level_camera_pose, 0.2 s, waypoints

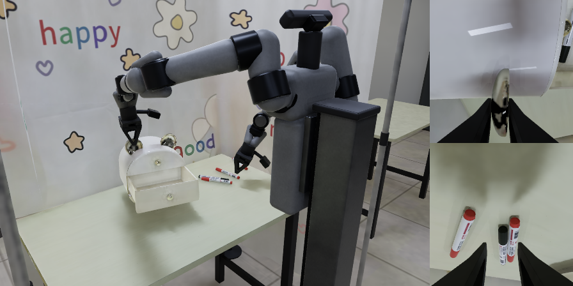R 99 629 1387, -35 93 11, -31 0 -95, 30. L -295 437 1211, 8 100 4, 38 1 -92, 16. Camera 694, 0 34 94, 100 0 0
R525657597465593511469500405030 L426609553508600504538501408016

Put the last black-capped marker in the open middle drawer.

R524661597465593511469500405031 L426610552508600504538500408004
